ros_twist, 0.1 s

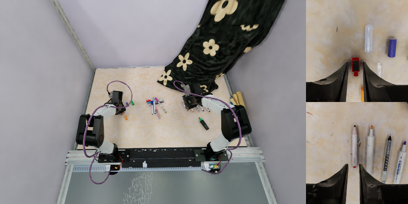R 331 -195 43, 41 24 -88, 43 -90 -4, 21. L 323 296 18, 50 21 -84, 42 -91 3, 26. Camera -159 27 963, 50 2 -87, -1 -100 -3

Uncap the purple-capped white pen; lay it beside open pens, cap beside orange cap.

right_twist: {linear: {x: 0.048, y: 0.257, z: 0.037}, angular: {x: 0.03, y: -0.15, z: 0.18}}
right_gripper: {position: 0.040}
left_twist: {linear: {x: 0.000, y: 0.000, z: 0.000}, angular: {x: 0.00, y: 0.00, z: 0.00}}
left_gripper: {position: 0.027}
